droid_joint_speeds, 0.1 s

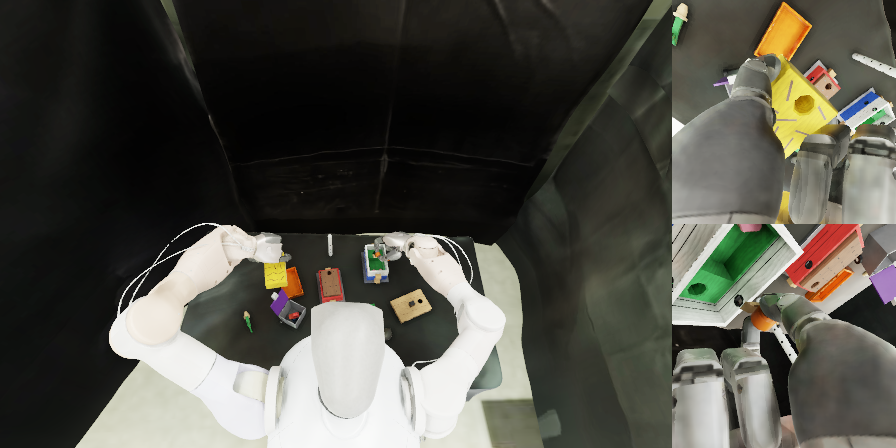R joints 76 -43 2 64 -89 13 16, 559 -149 123, -10 48 -87, -98 -20 0, 11, tips -40 -87 195, -40 -105 194, -22 -78 97, -3 -80 91, 16 -85 80. L joints 159 -46 -75 103 -121 -31 32, 461 231 308, 48 8 -87, 17 -99 0, 64, tips -52 62 198, -52 141 199, -25 78 97, -3 80 93, 15 86 83. Camera -113 10 1352, 56 0 -83, 0 -100 -1

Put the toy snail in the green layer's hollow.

[0.00, 0.01, -0.02, 0.00, 0.00, -0.01, 0.00, 1.00, 0.000, 0.000, 0.000, 0.000, 0.000, 0.000, 0.000, 0.000, 0.000, 0.000, 0.000, 0.000, 0.000, 0.000, 0.000, 0.00, 0.00, 0.00, 0.00, 0.00, 0.00, 0.00, 0.79, 0.000, 0.000, 0.000, 0.000, 0.000, 0.000, 0.000, 0.000, 0.000, 0.000, 0.000, 0.000, 0.000, 0.000, 0.000]
